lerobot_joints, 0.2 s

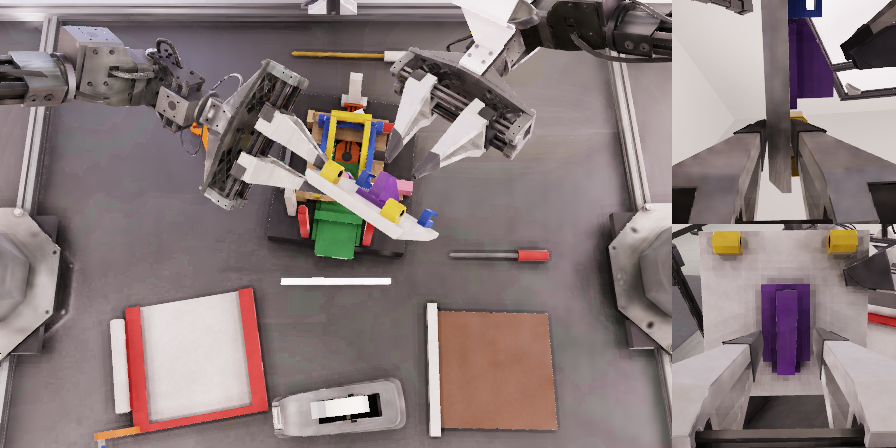R joints -42 9 27 87 90 -113, 80 -73 246, -76 64 -4, 64 74 -22, 28. L joints 32 6 35 73 -73 160, 55 17 247, -55 -84 1, 75 -48 46, 12. Camera -161 14 798, 30 -2 -96, -1 -100 1
{"right_j1.pos": -42.4, "right_j2.pos": 9.0, "right_j3.pos": 26.7, "right_j4.pos": 86.6, "right_j5.pos": 90.3, "right_j6.pos": -113.4, "right_grip.pos": 46, "left_j1.pos": 32.5, "left_j2.pos": 6.2, "left_j3.pos": 34.7, "left_j4.pos": 73.5, "left_j5.pos": -72.8, "left_j6.pos": 160.2, "left_grip.pos": 20}

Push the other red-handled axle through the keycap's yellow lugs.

{"right_j1.pos": -46.0, "right_j2.pos": 3.7, "right_j3.pos": 32.1, "right_j4.pos": 81.7, "right_j5.pos": 87.1, "right_j6.pos": -111.4, "right_grip.pos": 46, "left_j1.pos": 34.7, "left_j2.pos": 5.8, "left_j3.pos": 32.8, "left_j4.pos": 75.1, "left_j5.pos": -73.8, "left_j6.pos": 151.2, "left_grip.pos": 0}
